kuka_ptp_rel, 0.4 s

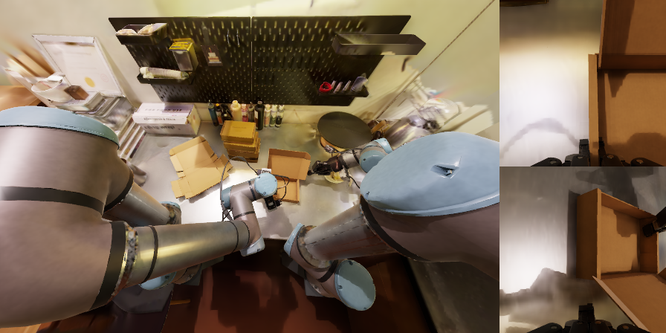R joints 53 -80 123 -105 -58 -40, 437 -284 76, 0 66 -75, 7 75 66, 0. L joints 20 -80 134 -151 -76 117, 335 -41 27, 26 -3 -97, -9 -100 0, 9. Camera 76 1 748, 49 5 -87, 7 -100 -2

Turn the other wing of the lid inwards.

R: PTP_REL {A1 0.11, A2 -2.49, A3 1.29, A4 1.03, A5 -0.22, A6 0.38}
R: GRIP(0.0)
L: GRIP(0.2)
